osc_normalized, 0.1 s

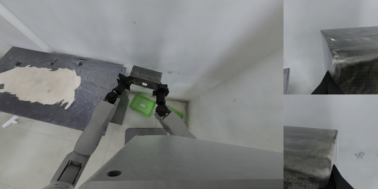R 477 -77 842, 99 -7 -11, -7 -100 -2, 0. L 534 138 839, 85 -51 -14, -51 -86 0, 0. Base. Camera 160 60 1422, 37 -1 -93, -1 -100 1

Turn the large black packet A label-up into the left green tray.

[0.000, 0.000, 0.000, 0.000, 0.000, 0.000, 1.00, 0.000, 0.000, 0.000, 0.000, 0.000, 0.000, 1.00, 0.001, -0.011, -0.016]
